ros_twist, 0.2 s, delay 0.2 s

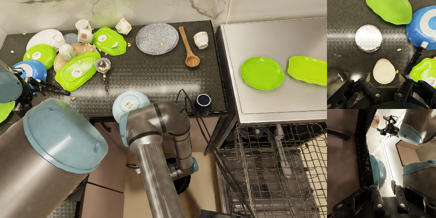R 279 85 0, 64 52 57, -42 -37 82, 41. L 214 477 119, 0 -1 -100, 94 35 0, 88. Camera 38 -145 794, 40 20 -89, 32 -95 -7

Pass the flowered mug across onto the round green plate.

right_twist: {linear: {x: 0.000, y: 0.000, z: 0.000}, angular: {x: 0.00, y: 0.00, z: 0.00}}
right_gripper: {position: 0.041}
left_twist: {linear: {x: 0.000, y: 0.000, z: 0.000}, angular: {x: 0.00, y: 0.00, z: 0.00}}
left_gripper: {position: 0.087}
